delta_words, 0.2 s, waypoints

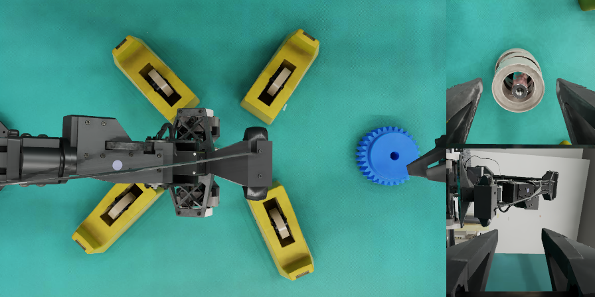R 239 488 -16, -96 -12 -24, 14 -99 -7, 37. L -23 672 -5, 25 97 0, -1 0 -100, 60. Camera 722, 0 100 2, 100 0 0

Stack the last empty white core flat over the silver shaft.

R left 2 down 4 away 3 tipnear 1 tipright 1 open 1 L right 3 up 24 near 1 tipright 1 open 1
